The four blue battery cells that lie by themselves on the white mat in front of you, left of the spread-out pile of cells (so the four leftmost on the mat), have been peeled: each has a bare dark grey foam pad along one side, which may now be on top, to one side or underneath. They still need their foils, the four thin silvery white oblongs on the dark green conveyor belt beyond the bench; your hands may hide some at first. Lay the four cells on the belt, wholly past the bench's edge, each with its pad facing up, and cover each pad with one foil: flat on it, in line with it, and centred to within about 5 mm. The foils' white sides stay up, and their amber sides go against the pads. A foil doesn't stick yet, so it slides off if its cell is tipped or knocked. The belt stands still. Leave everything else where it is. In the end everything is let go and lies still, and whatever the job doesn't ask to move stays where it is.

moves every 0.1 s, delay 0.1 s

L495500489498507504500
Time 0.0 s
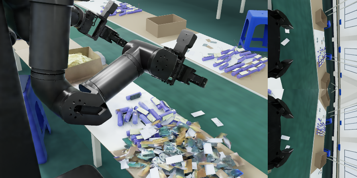C530 R555630489558558557569501428108e458597405 L493631579575557534542500409108e380597520

L490499478497513508500
L489496475498515509500
L490497473498515509500e487491532
L490497474499515509500e489490533
L489497476500516509500
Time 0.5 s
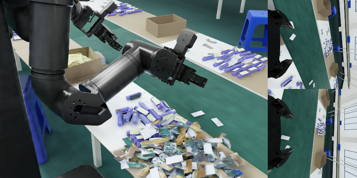C530 R555630489558558557569501428108e458597405 L488631567570570514520499402108e375594530

L489497474499516509500
L487498476500516509500
L486498476501516509500
L484500477501516510500
L484500477502516510500
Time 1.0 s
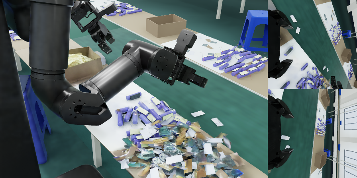C530 R555630489558558557569501428108e458597405 L480631554558581494491499400108e372588545

L483501478503516509500
L481502477502516509500
L479503479503516509500
L481502481504515508500
L483502483503512507500
